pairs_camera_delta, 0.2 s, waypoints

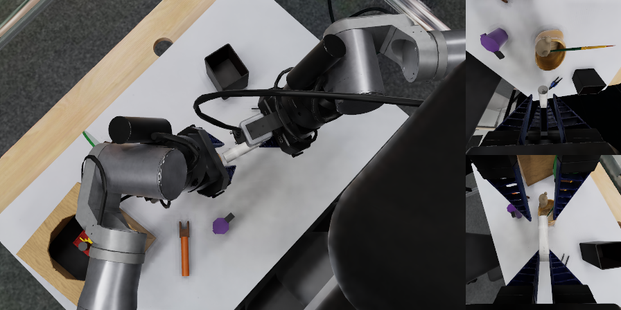R 51 -29 878, -45 37 81, -46 -87 15, 20. L -14 3 859, 37 -4 93, -46 -87 15, 46. Camera 995, 0 -16 -99

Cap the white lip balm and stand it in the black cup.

R: position x=+0 y=+0 z=+0 rotation rx=+0.1 ry=+0.2 rz=+0.3 grip=-20 | L: position x=-9 y=+1 z=-24 rotation rx=+0.4 ry=-0.2 rz=+0.2
